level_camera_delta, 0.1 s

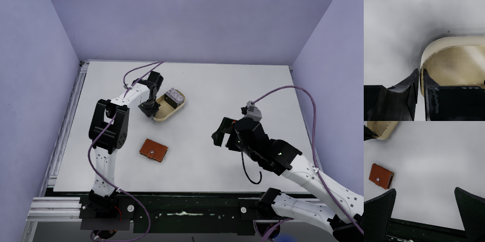R 184 755 383, -25 61 75, 93 37 1, 86. L -111 933 578, -16 96 25, 71 -6 70, 6. Camera 957, 3 86 51, 100 -4 0

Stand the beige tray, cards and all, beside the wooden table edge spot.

L500500499499501501494
